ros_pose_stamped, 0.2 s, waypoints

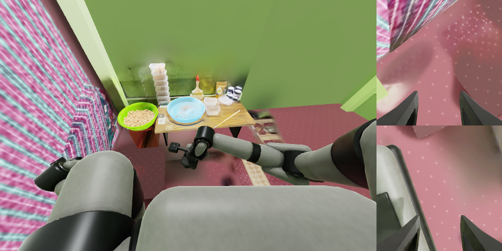R 349 71 451, 9 28 -96, 95 -30 0, 37. L 259 531 456, 19 42 -89, 86 -51 -6, 38. Base. Camera 64 59 1003, 71 1 -71, 0 -100 -1
right_pose: {position: {x: 0.3487, y: 0.0712, z: 0.4514}, orientation: {x: -0.799, y: -0.584, z: -0.118, w: 0.088}}
right_gripper: {position: 0.0368}
left_pose: {position: {x: 0.2591, y: 0.5309, z: 0.4561}, orientation: {x: -0.848, y: -0.473, z: -0.192, w: 0.140}}
left_gripper: {position: 0.0378}
base: {forward: 0.0000, left: 0.0000, turn_left: 0.000}

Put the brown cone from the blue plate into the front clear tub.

right_pose: {position: {x: 0.3485, y: 0.0713, z: 0.4514}, orientation: {x: -0.799, y: -0.584, z: -0.117, w: 0.088}}
right_gripper: {position: 0.0377}
left_pose: {position: {x: 0.2592, y: 0.5309, z: 0.4562}, orientation: {x: -0.848, y: -0.473, z: -0.193, w: 0.140}}
left_gripper: {position: 0.0380}
base: {forward: 0.0097, left: 0.0029, turn_left: -0.006}
